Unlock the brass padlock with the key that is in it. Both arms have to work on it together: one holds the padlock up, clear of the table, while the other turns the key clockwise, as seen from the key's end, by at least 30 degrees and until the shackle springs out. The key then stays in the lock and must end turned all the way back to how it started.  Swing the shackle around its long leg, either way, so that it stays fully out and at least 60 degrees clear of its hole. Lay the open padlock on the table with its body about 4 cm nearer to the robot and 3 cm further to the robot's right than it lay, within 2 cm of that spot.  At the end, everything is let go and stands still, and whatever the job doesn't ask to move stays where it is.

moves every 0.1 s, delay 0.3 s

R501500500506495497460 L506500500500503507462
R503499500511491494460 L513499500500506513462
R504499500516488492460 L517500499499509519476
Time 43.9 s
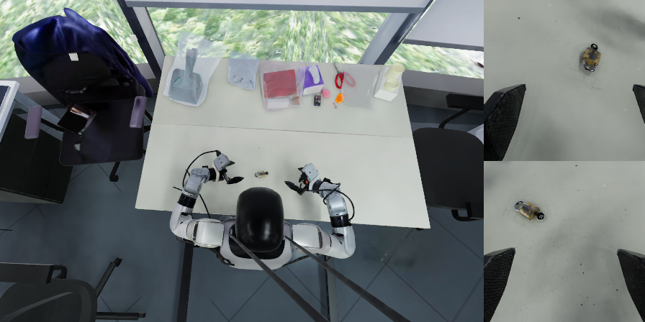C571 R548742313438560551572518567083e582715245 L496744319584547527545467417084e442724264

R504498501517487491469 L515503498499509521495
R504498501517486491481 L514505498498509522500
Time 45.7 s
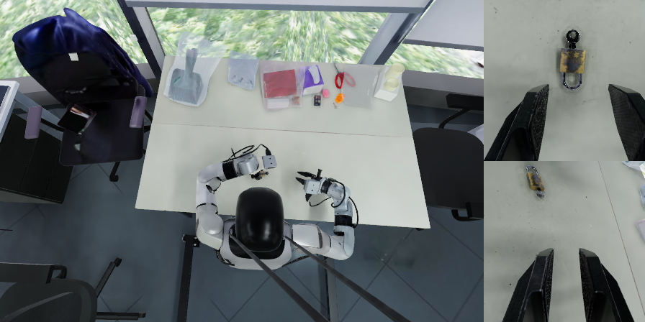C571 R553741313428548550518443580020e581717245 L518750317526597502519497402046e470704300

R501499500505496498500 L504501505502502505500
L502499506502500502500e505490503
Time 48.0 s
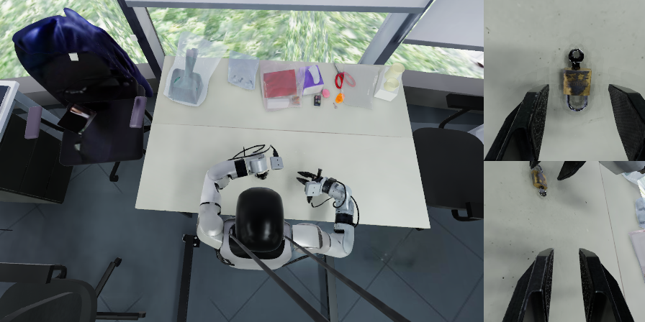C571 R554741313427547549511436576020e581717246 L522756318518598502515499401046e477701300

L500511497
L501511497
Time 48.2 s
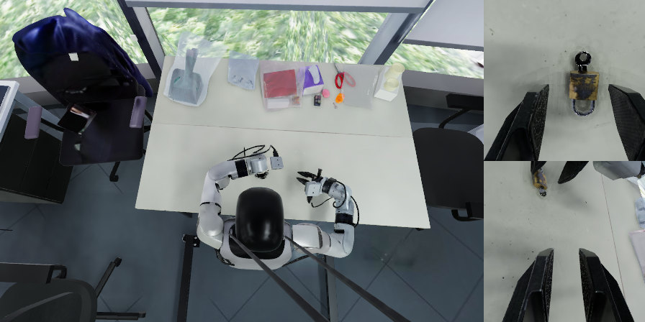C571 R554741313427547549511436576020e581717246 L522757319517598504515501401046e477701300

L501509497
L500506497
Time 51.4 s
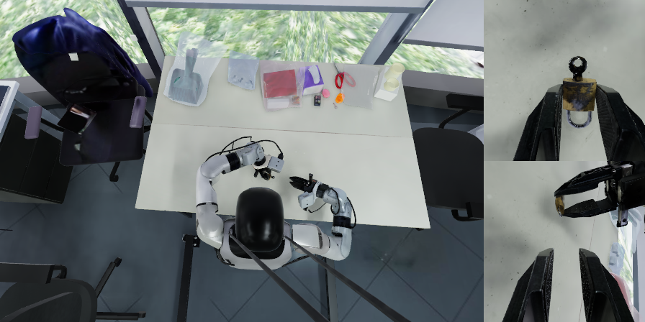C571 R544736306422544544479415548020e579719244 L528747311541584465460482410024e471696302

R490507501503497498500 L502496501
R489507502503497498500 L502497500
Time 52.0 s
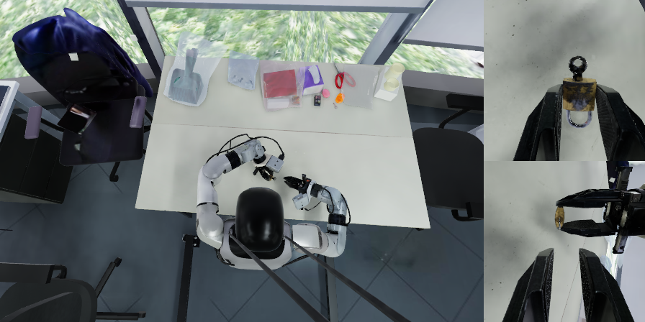C571 R539737307421544543471412537020e576722246 L529745309543580457449482416024e472697302

R493506500
R495505499
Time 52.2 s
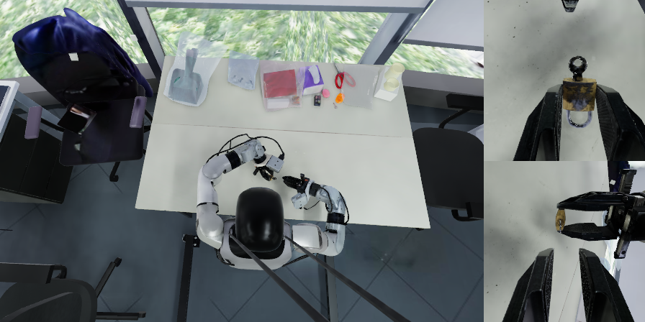C571 R538738307421544543469412535020e576723247 L529745309543579457449482416024e472697302

R497504498
R497503499
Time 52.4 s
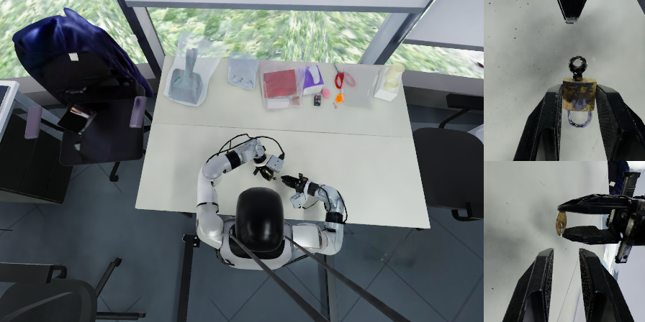C571 R537738308421545542468411534020e575724248 L529745309543579457449482416024e472697302

R497503499
R497503499
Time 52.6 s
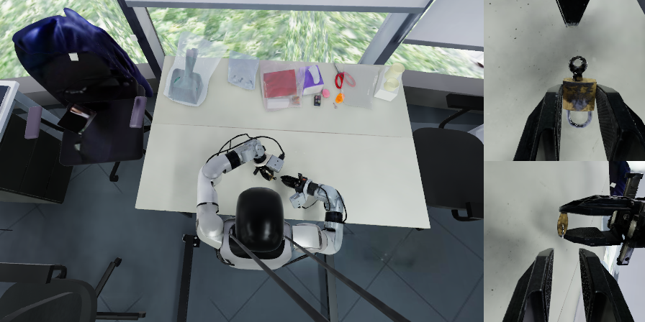C571 R537738308421545542468412534020e575724248 L529745309543579457449482416024e472697302

R497502499
R498501499
hold
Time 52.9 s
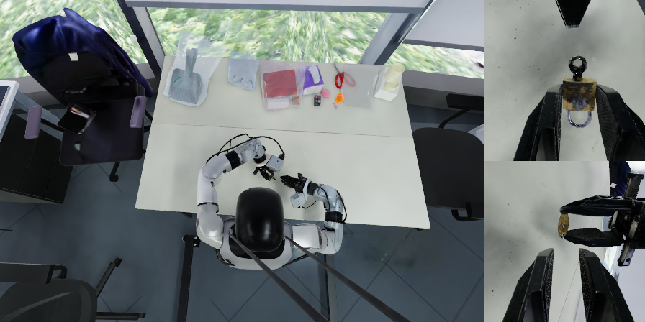C571 R536739308421545541468412534020e575724248 L529745309543579457449482416024e472697302

hold
hold
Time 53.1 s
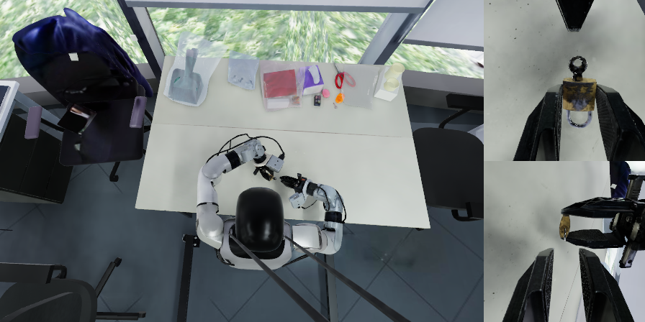C571 R536739308420545541468412535020e575724248 L529745309543579457449482416024e472697302

R496502501498501502495
R491505502495502503495
R493504502496501503500
R493504502497501501500
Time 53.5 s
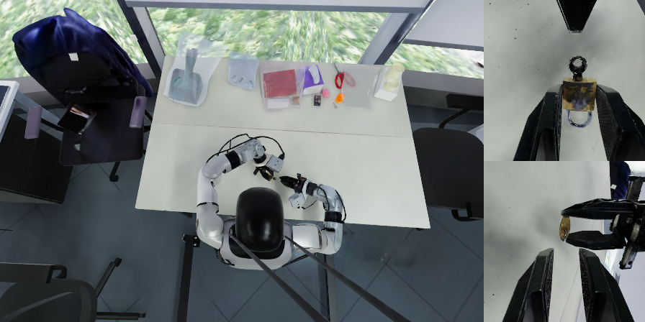C571 R535739308420544541469412535018e574724248 L529745309543579457449482416024e472697302

R494505502498500501500
R493506503
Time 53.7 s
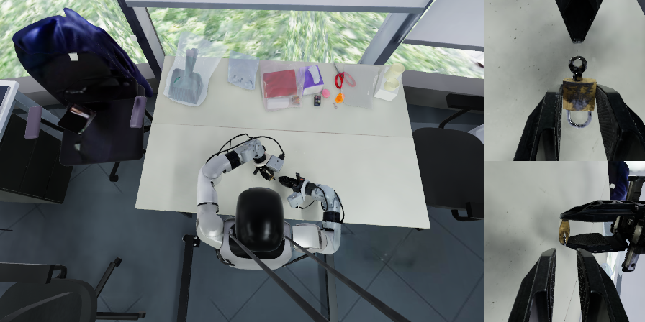C571 R534740308420543541472412538016e574725249 L529745309543579457449482416024e472697302

R493505503
R493505503
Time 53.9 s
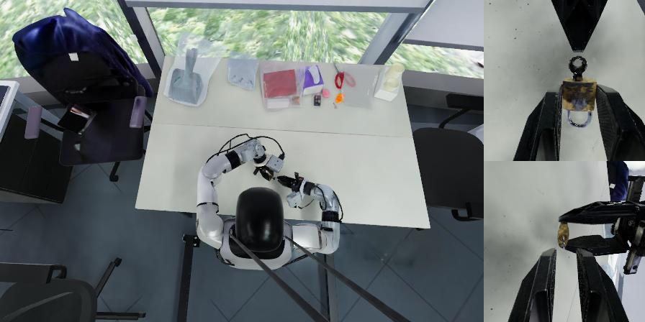C571 R532741309419543540473412539016e573726249 L529745309543579457449482416024e472697302

R494505503
R495504502
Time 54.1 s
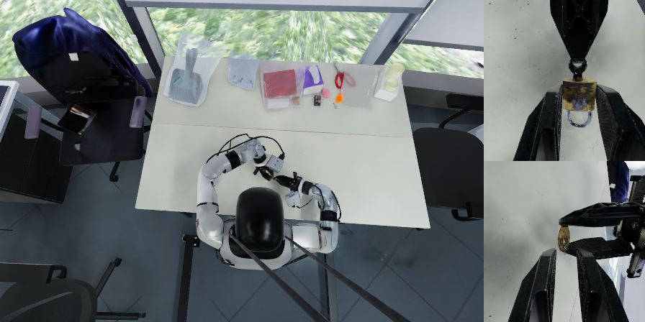C571 R531741309419543540473412539016e572726250 L529745309543579457449482416024e472697302

R497503501
hold
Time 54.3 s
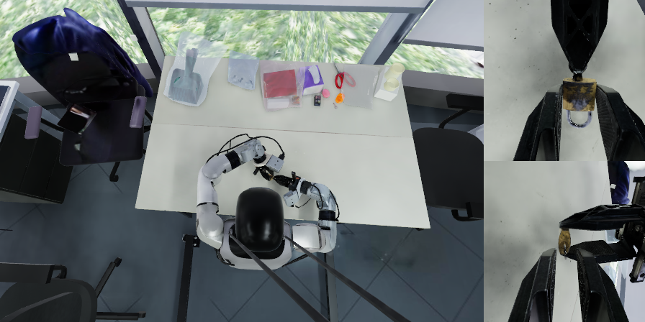C571 R530742310419543540473412539016e571727250 L529745309543579457449482416024e472697302

hold
hold
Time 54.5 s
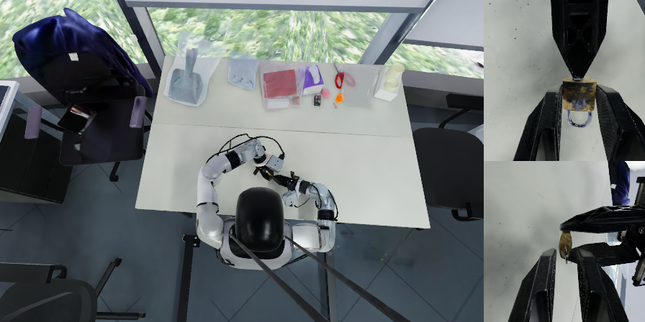C571 R529743310419543540472412539016e571727250 L529745309543579457449482416024e472697302

hold
R500500501499500500484
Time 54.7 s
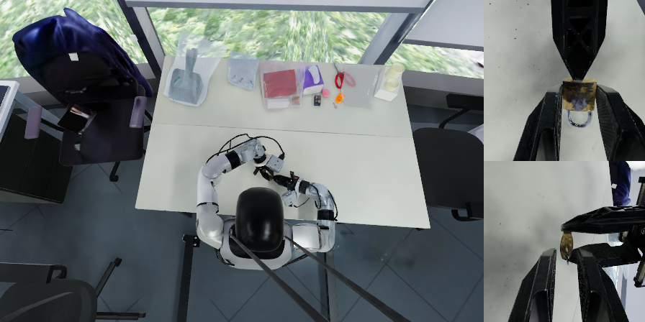C571 R529743310419544540472412540016e571727250 L529745309543579457449482416024e472697302

R500500500499500500484
R500500500499500500495
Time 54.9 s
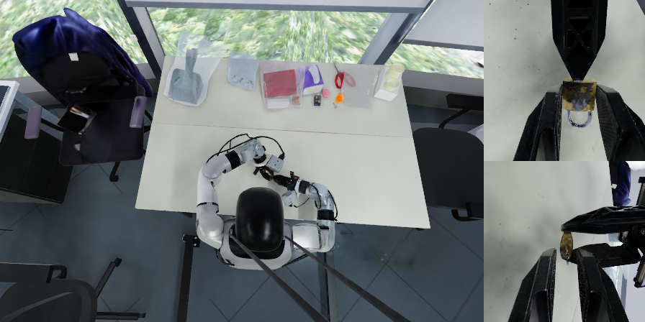C571 R529743310419543540472412539016e570727250 L529745309543579457449482416024e472697302

hold
hold
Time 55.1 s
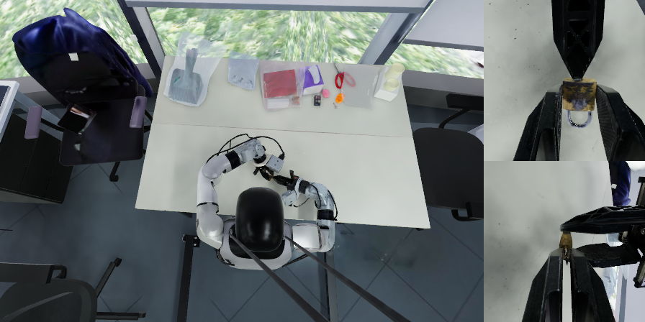C571 R529743310419544540472413540001e571727250 L529745309543579457449482416024e472697302

hold
R500499500482510509499
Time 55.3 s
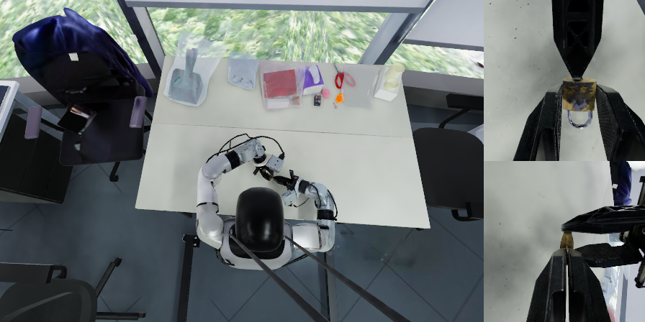C571 R529743310419544540472413540001e571727250 L529745309543579457449482416024e472697302

R500499500463520517499
R500499500450526523499
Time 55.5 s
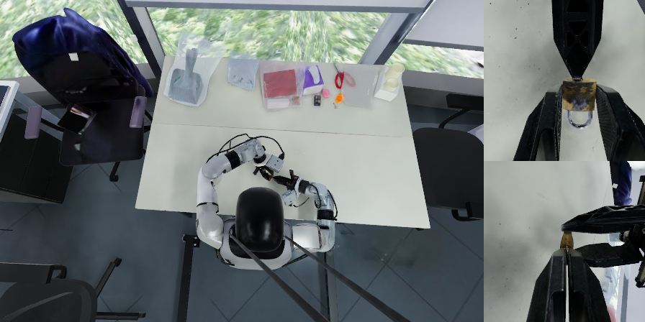C571 R529743310419544540472413540001e571727250 L529745309543579457449482416024e472697302

R500499500446528524499
R499499500464518516499
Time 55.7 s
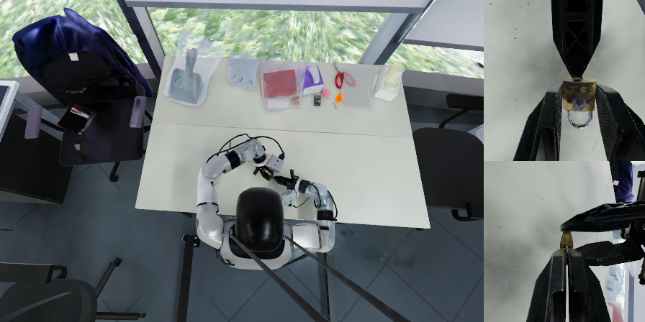C571 R529743310419544540485419557001e571727248 L529745309543579457449482416024e472697302

R499499500483509508499
R499499500497502502499
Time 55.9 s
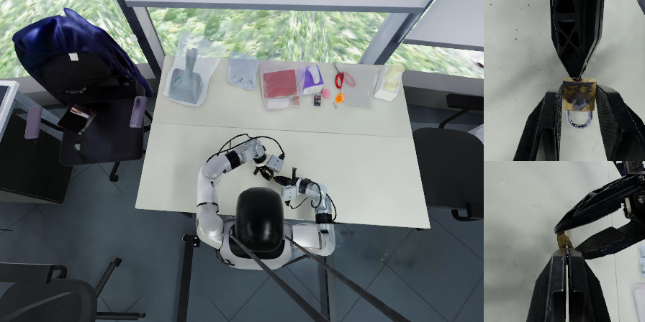C571 R530743310420544539507441580001e570727246 L529745309544579457449483416024e472697302

hold
hold
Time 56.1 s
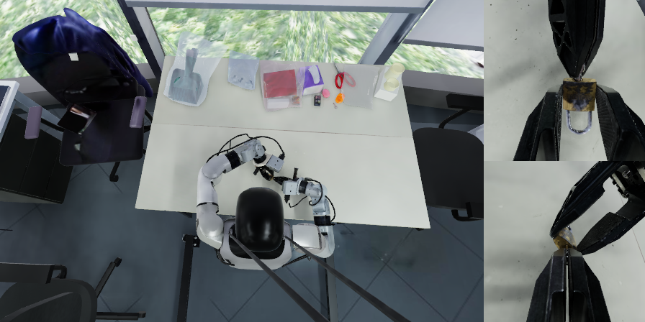C571 R530743310419545539517454587001e570728245 L529745309544579457449483416024e472697302

R500499500514493494499
R500499500528486488499
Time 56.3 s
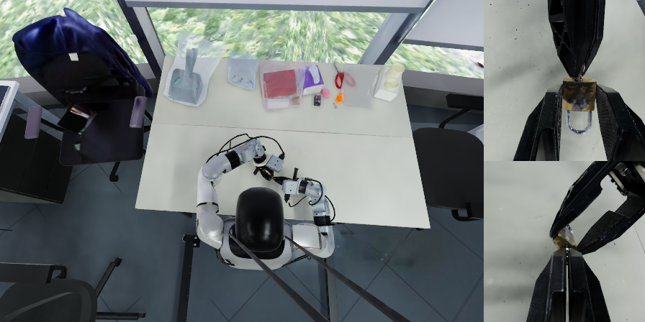C571 R529743310419545539517454587001e570728245 L529745309544579457449482416024e472697302

R500499500539480483499
R500500501541479482499
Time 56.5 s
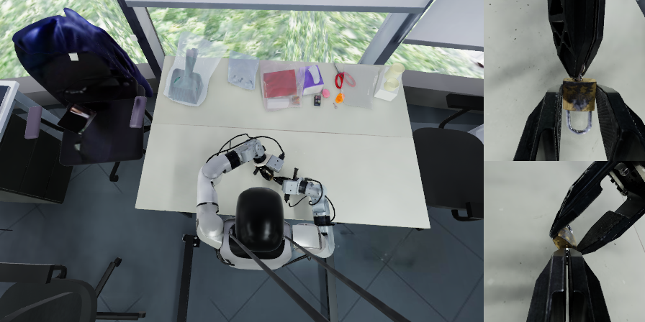C571 R529743310419544539515452586001e570727246 L529745309543579457449482416024e472697302

R500500501541479481499
R500500500541479482499
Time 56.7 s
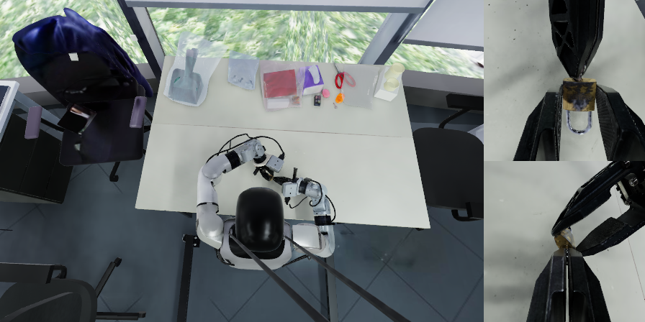C571 R529743310419544539500434575001e571727247 L529745309543579456449482416024e472697302

R501500500528486488499
R501500500514493494499
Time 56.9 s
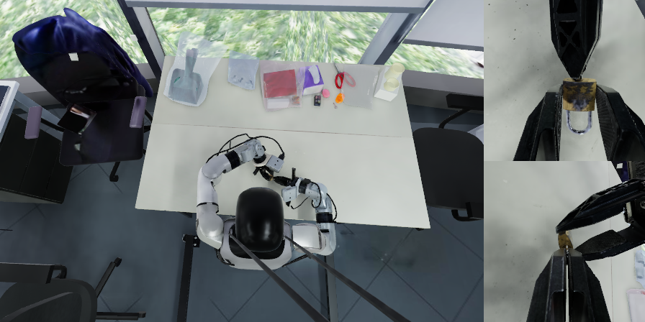C571 R529743310419544539483419556001e571727249 L529745309543579457449482416024e472697302

R501500500504499499499
hold
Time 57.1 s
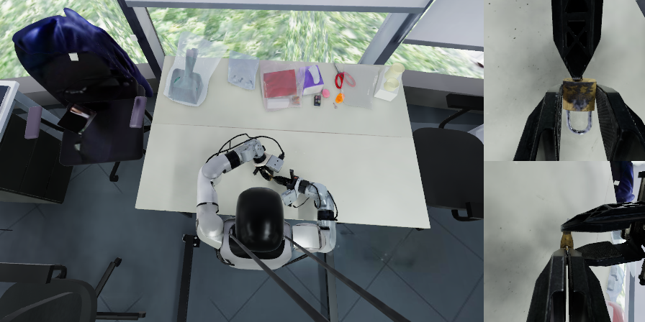C571 R529743310419544540470412536001e571727250 L529745309543579457449482416024e472697302

hold
hold
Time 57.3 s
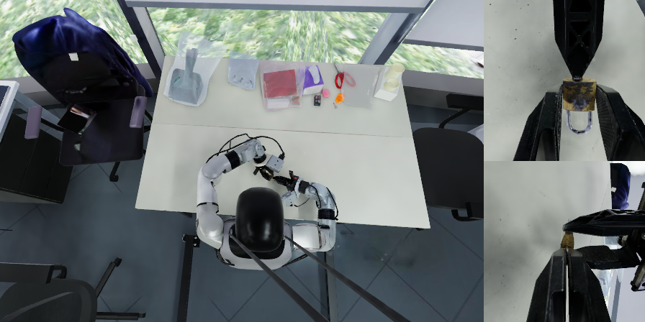C571 R529743310419544540468411534001e571727251 L529745309544579457449483416024e472697302

hold
R500499500500499500514
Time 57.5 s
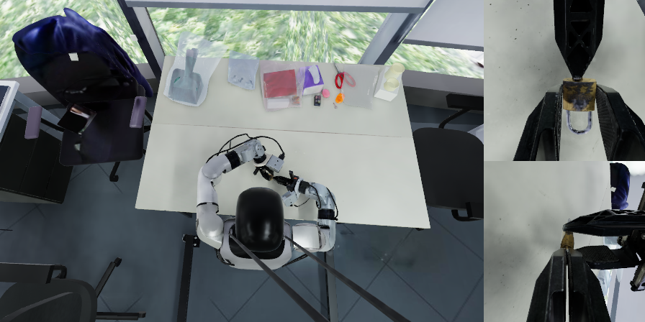C571 R529743310420544540468411533001e571727251 L529745309544579457449483416024e472697302

R500499500500499500509
R500500501499500500506
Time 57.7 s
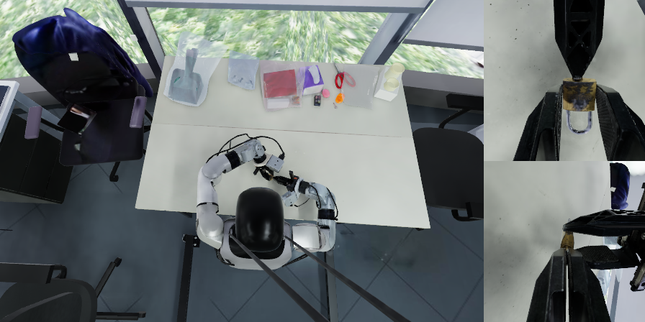C571 R529743310420544540468411533001e571727251 L529745309544579457449483416024e472697302

hold
hold
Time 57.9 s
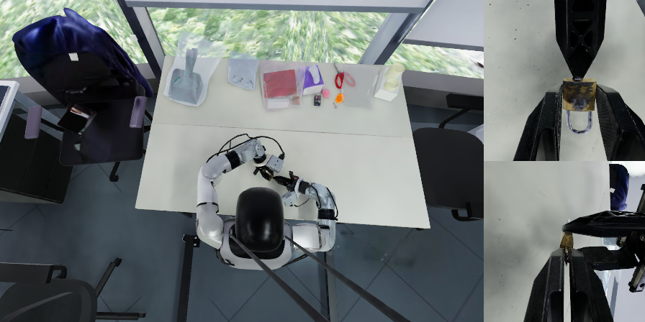C571 R529742310419543540468411532011e571727251 L529745309544579457449482416024e472697302

hold
R503494495500502503500 L503497503499493499490
